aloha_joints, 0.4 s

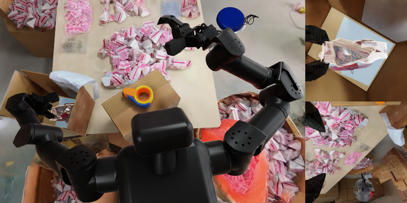R joints -65 -56 52 -125 0 31 52, 546 -81 589, 56 55 -61, 64 19 75, 95. L joints -48 45 -37 -16 -35 -25 -62, 408 588 145, 1 -4 -100, -98 -20 0, 30. Camera 3 27 1342, 30 -4 -95, -15 -99 0
[-0.830, 0.794, -0.638, -0.283, -0.603, -0.445, -1.083, 0.32, -1.131, -0.985, 0.900, -2.175, 0.003, 0.547, 0.912, 1.00]

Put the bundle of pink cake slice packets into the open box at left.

[-0.680, 0.845, -0.537, -0.522, -0.569, -0.325, -1.145, 0.00, -1.131, -0.985, 0.900, -2.175, 0.003, 0.547, 0.912, 1.00]
